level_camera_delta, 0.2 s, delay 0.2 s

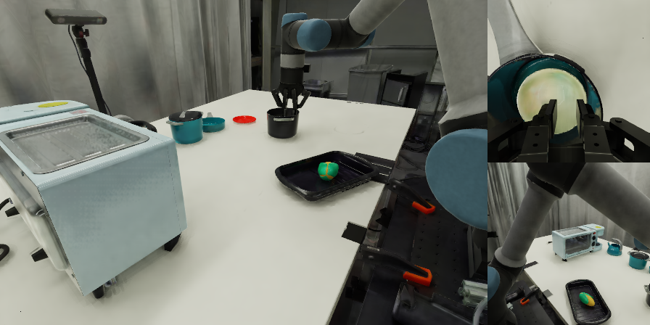R 152 268 891, 0 100 0, 92 0 -39, 20. Camera 348, -1 45 89, 100 3 0

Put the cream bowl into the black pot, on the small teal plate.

R500473499500500500501
